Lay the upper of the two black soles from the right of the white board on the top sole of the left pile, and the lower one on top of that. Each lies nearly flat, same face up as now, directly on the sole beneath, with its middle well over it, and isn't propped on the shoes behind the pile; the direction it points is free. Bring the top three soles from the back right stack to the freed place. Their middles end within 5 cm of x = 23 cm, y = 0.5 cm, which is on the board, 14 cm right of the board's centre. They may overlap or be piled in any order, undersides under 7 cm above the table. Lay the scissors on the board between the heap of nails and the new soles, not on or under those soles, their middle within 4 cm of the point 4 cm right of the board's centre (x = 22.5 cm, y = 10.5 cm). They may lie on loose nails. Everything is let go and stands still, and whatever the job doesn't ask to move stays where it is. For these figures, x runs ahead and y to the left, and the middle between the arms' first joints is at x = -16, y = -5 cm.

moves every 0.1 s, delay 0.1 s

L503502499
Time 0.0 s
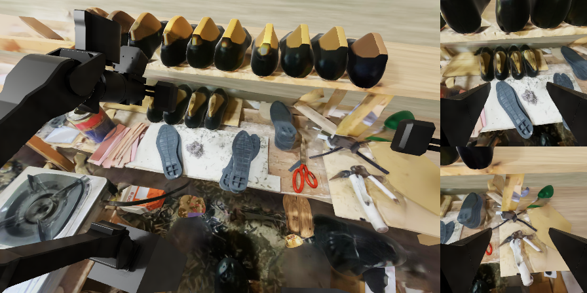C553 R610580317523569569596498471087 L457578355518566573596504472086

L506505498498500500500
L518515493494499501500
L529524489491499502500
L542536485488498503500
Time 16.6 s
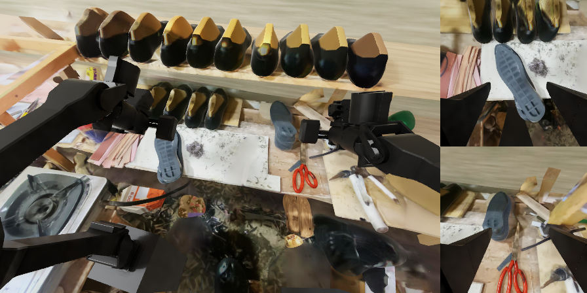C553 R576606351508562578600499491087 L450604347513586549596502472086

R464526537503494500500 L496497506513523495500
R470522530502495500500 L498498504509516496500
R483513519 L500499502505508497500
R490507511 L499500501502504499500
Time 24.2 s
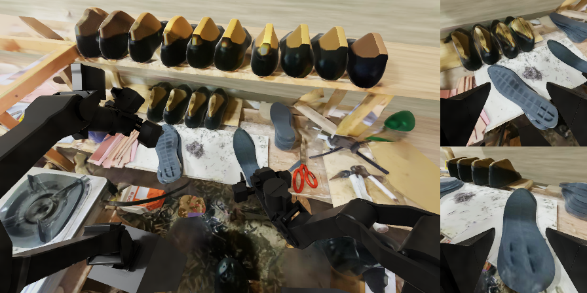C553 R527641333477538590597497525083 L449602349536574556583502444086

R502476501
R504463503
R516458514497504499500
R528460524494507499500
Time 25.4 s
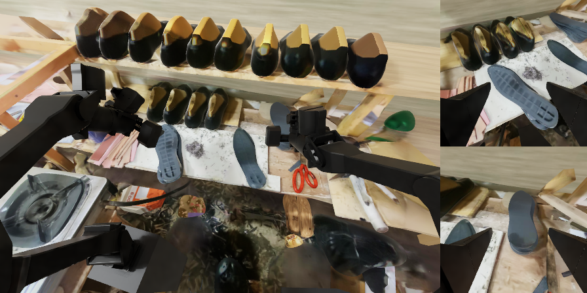C553 R561621363503558581600500497086 L449602349536574556583502444086

R501501502
hold
hold
hold
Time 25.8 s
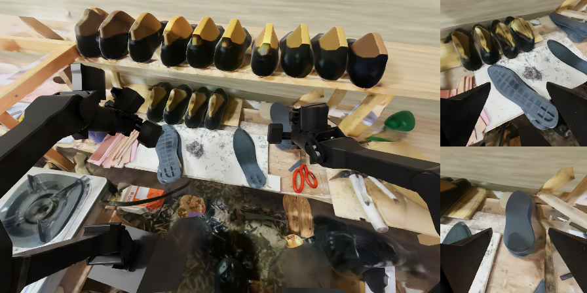C553 R561622364503558581600500497086 L449602349536574556583502444086

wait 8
R500502502
R501504505500501500500
R499511514
R499518521
R501520524
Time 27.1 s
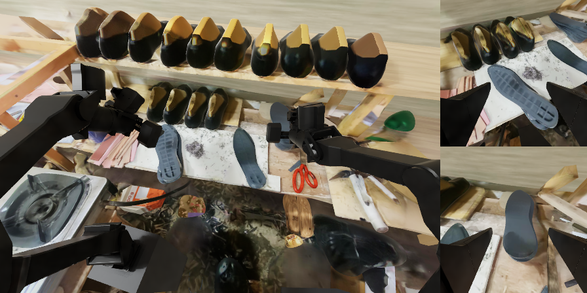C553 R561626368504558581600500496086 L449602349536574556583502444086

R500521523
R501517516
R500514508
R500507503
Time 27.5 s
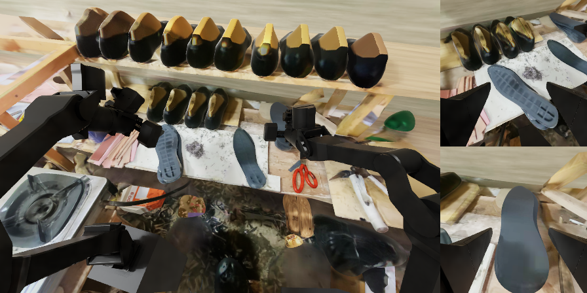C553 R562633374503559581600500496086 L449602349536574556583502444086

R500504501
R500501500500500500460
R499501500500500500460
R500501500500500499474
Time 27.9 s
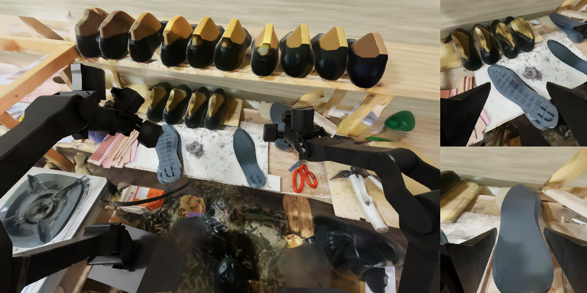C553 R561634375503558581600500496064 L449602349536574556583502444086

R500500500500500499490
R500501500500500500490
R501500500500501500490
R500496499
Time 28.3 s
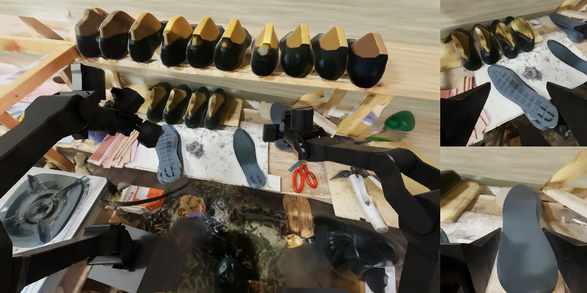C553 R561634375503558581600500496056 L449602349536574556583502444086

R500493498
R500483496
R500474494
R499477495
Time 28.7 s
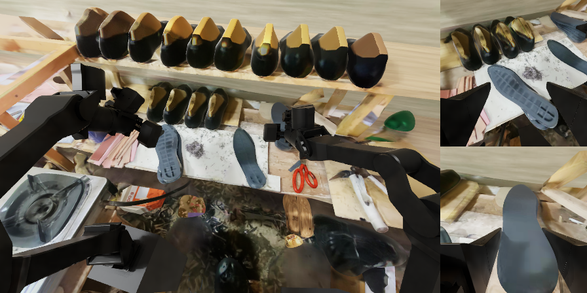C553 R562631374504560580600499496056 L449602349536574556583502444086

R500485497
R499492499
R500495500
R499498501
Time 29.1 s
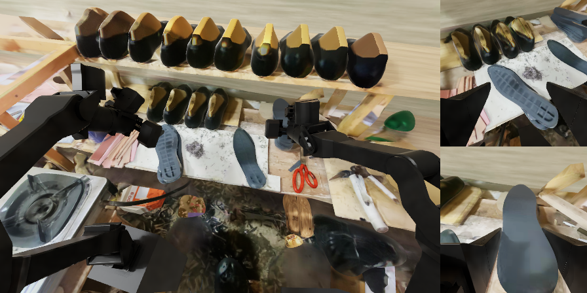C553 R562626373504559580600499496056 L449602349536574556583502444086

R498497501
R500497501
R500498500
R500497500
R500499500
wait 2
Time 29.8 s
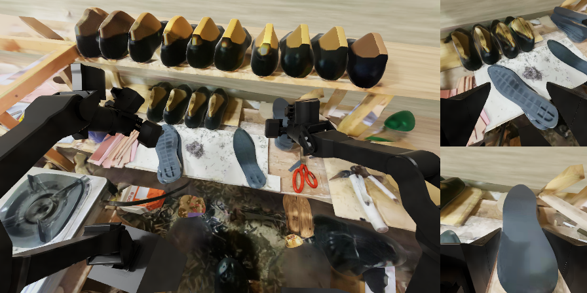C553 R562626373504559581600499496056 L449602349536574556583502444086

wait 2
R496499497
R495499495501499500490
R484498482504496500490
R474499470506494500490
R461501457507492500490
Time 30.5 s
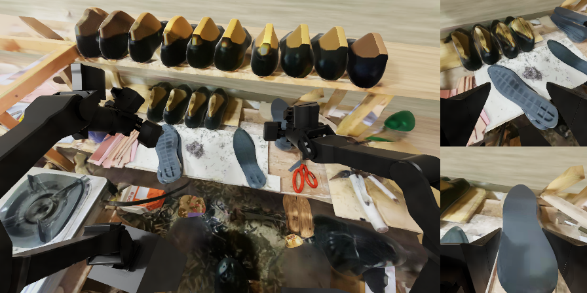C553 R556625366500555583600499500056 L449602349536574556583502444086

R456501449508491500490
R453502445507490501490
R453502446505490501490
R459505453502491500490
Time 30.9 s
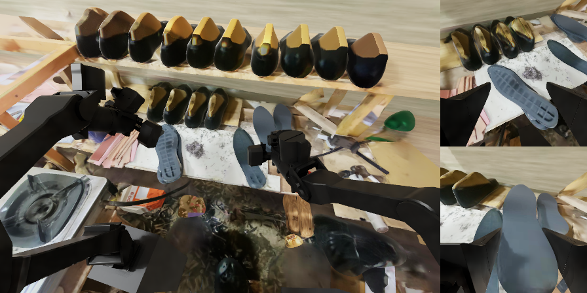C553 R538625345488547588599499514056 L449602349536574556583502444086

R465508459500493500490
R477517472500495500490
R486524483
R494526493
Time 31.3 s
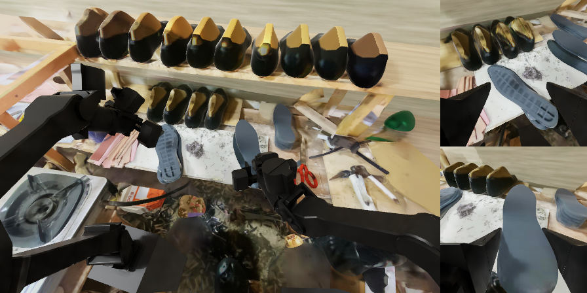C553 R528629333482546587598499521056 L449602349536574556583502444086

R499525498
R500518500
R500512500
R500506500
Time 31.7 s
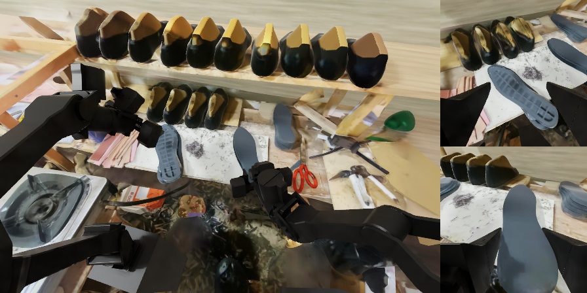C553 R527637332482546587598499521056 L449602349536574556583502444086

R500502500
R500502500499500500522
R500501500499500500522
R500500500500499500516
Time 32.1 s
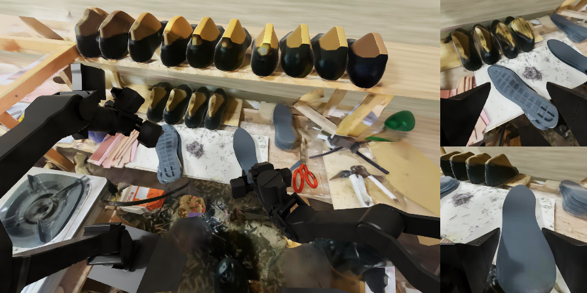C553 R527638332482546587598499521071 L449602349536574556583502444086

R501502499
R501502499
hold
hold
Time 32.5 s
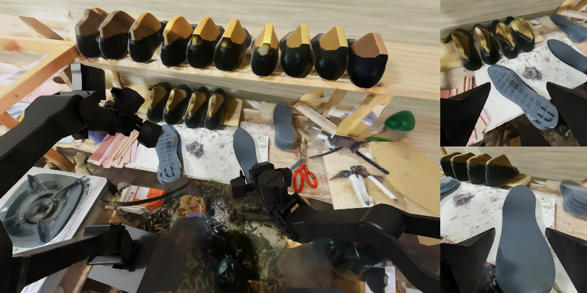C553 R527638332481546587598499521076 L449602349536574556583502444086

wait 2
R501495500500500500510
R500491500500500500510
R502480501499501500500
R504474501
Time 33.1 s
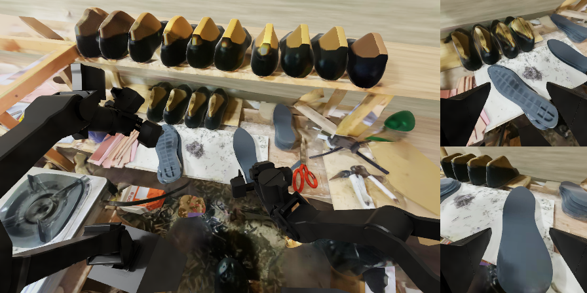C553 R527634332482546587598499521086 L449602349536574556583502444086

R520482503494504499500
R533493506490507499500
R550499510485511500500
R560501511481513501500
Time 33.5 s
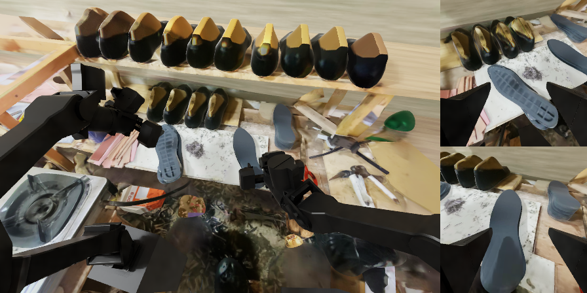C553 R539630335490557581599500512086 L449602349536574556583502444086

R565500512480514502500
R565500511480514503500
R558502510482512504500
R553505509484511504500
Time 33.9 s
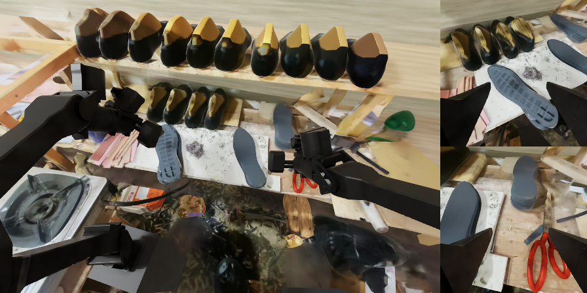C553 R562630339501575566600504494086 L449602349536574556583502444086

R535507506489508503500
R523505504493505503500
R510503502497502502500
R504501501
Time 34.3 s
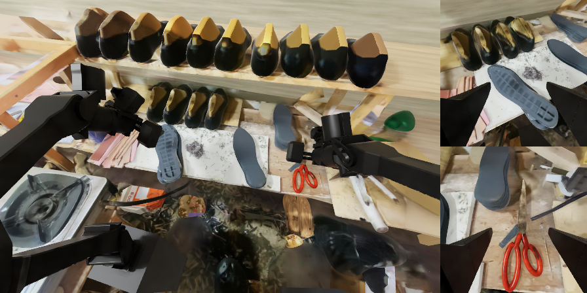C553 R575632341504584554598506483086 L449602349536574556583502444086

hold
hold
hold
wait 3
R499501500500500500460
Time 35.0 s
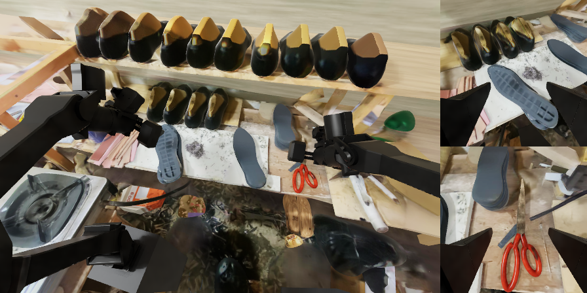C553 R576633341503584554598507483086 L449602349536574556583502444086

R500504501500501500460
R499513501499500500471
R499521500499500500493
R499524500500500500510
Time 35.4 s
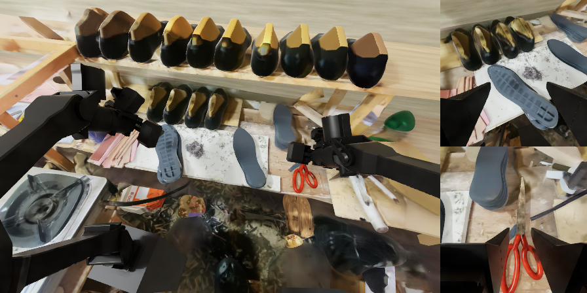C553 R576637342504585553598507482046 L449602349536574556583502444086

R500524500
R500519501
R500516500
R500509500
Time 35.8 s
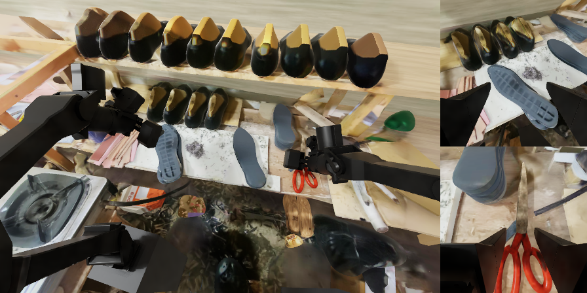C553 R575644342504584553598507483042 L449602349536574556583502444086

R500504500
R500502499499500500460
R500501499499500500460
R500501500500500500473
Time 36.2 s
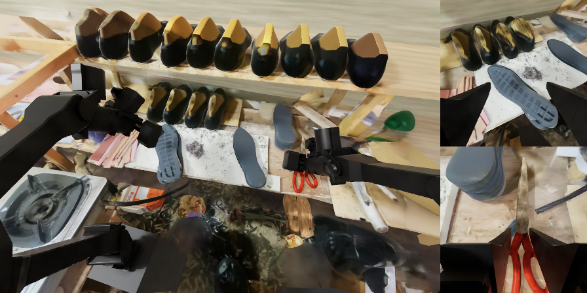C553 R575646342504585553598507483023 L449602349536574556583502444086

R500501500500500500483
R500500500500500500483
R500500499500500500483
R500494500
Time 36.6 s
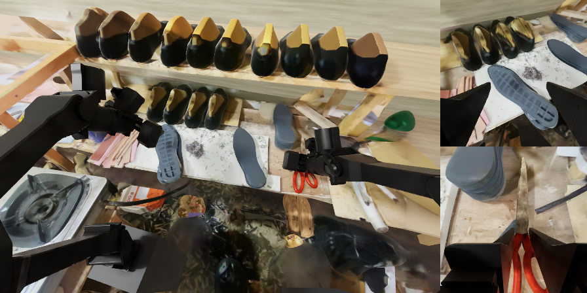C553 R575646342504585553598507483019 L449602349536574556583502444086

R500489500
R500473500
R500460500
R501466500
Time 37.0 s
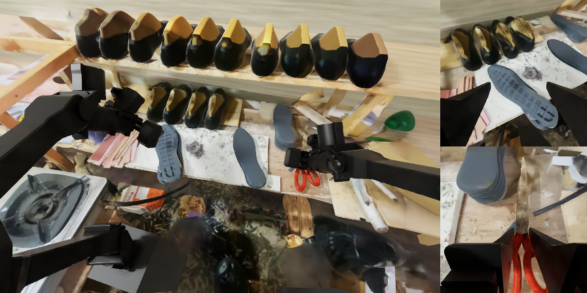C553 R576639342504585553598507483019 L449602349536574556583502444086

R500479499
R500491499
R500496500
hold
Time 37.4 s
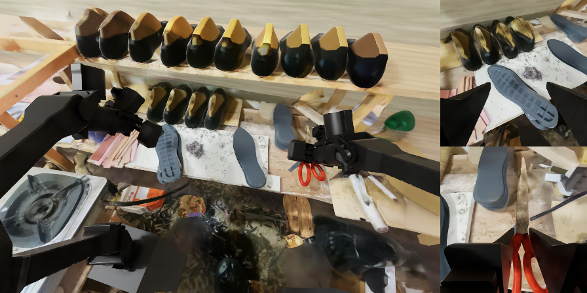C553 R576632341504585553598507483019 L449602349536574556583502444086

hold
R499496501
R499493501
R489492502
R480492502
